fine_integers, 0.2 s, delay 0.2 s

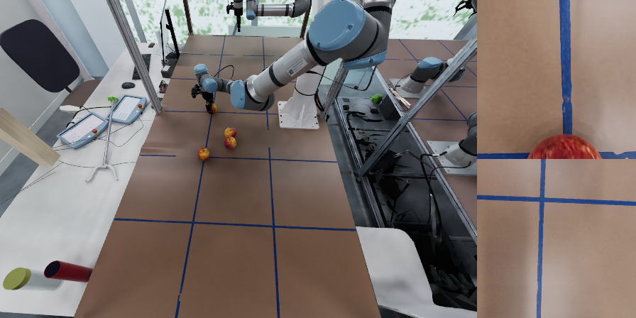R 430 -844 209, -3 -5 -100, 3 -100 5, 88. L 598 -8 28, -11 1 -99, -2 -100 0, 72. Camera 370 1104 1006, 2 -57 -82, -100 -3 0
43036,-84441,20881,30941,478,-503,8758,59819,-769,2764,-31325,313,1731,7155

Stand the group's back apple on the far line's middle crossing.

43039,-84440,20884,30941,478,-502,8760,59789,-1158,2803,-31320,309,1737,8739
